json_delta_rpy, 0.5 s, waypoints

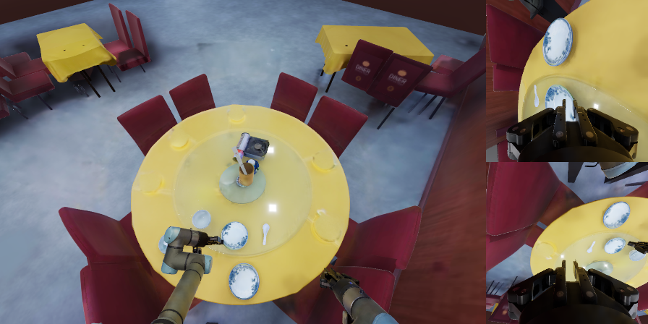R 369 -303 407, 46 1 -89, -1 100 0, 19. L 506 162 88, 6 -68 -73, -7 73 -68, 17. Camera 312 24 1224, 55 3 -83, 5 -100 0

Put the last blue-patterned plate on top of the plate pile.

{"left": {"position": {"x": 25.3, "y": 25.8, "z": -15.0}, "rotation": {"roll": -7.1, "pitch": -1.1, "yaw": 4.4}}}
